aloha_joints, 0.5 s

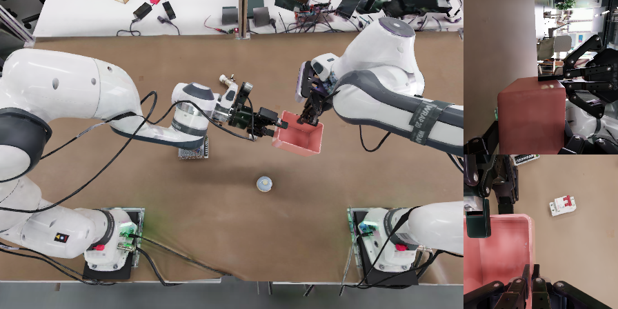R joints 4 -21 35 -139 29 125 -54, 329 -180 280, -5 25 -97, 96 -24 -11, 4. L joints -16 20 -37 -121 -105 132 52, 294 -110 274, -25 -94 -23, -3 -23 97, 71. Camera -12 36 938, 32 2 -95, 0 -100 -2
[-0.272, 0.351, -0.646, -2.109, -1.824, 2.306, 0.903, 0.83, 0.078, -0.371, 0.612, -2.428, 0.511, 2.185, -0.940, 0.04]

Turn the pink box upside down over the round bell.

[-0.265, 0.352, -0.652, -2.112, -1.830, 2.304, 0.318, 0.36, 0.020, 0.139, 0.499, -2.079, 0.552, 1.759, -1.095, 0.00]
